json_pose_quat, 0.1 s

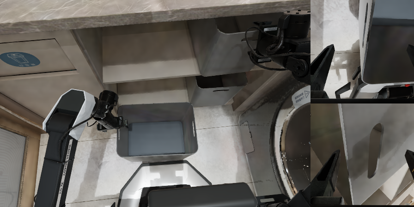R 511 -307 660, 79 1 -61, -61 -2 -79, 88. L 366 195 282, -5 -12 -99, 5 -99 11, 100. Camera 117 40 1183, 36 -3 -93, -9 -100 0
{"right": {"position": [0.511, -0.307, 0.660], "rotation": [0.312, -0.642, 0.628, -0.310], "gripper": 0.088}, "left": {"position": [0.366, 0.195, 0.282], "rotation": [0.057, 0.998, 0.022, -0.026], "gripper": 0.100}}

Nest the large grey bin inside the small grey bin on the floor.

{"right": {"position": [0.488, -0.310, 0.645], "rotation": [0.297, -0.649, 0.636, -0.294]}, "left": {"position": [0.368, 0.205, 0.303], "rotation": [0.067, 0.991, 0.105, -0.039], "gripper": 0.101}}
